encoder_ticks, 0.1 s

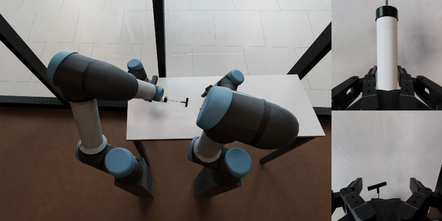R joints -202 -93 142 -133 -66 76, 378 -153 125, 6 40 -91, -99 17 1, 85. L joints -201 -69 127 -148 -102 79, 460 160 56, -8 -20 -98, -98 18 4, 33. Camera -188 36 1086, 47 2 -88, 1 -100 -2
-251,991,3660,534,1292,2915,85,-235,1266,3488,368,882,2948,33

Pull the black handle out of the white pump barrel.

-251,991,3660,534,1292,2915,85,-216,1279,3498,324,886,2968,0
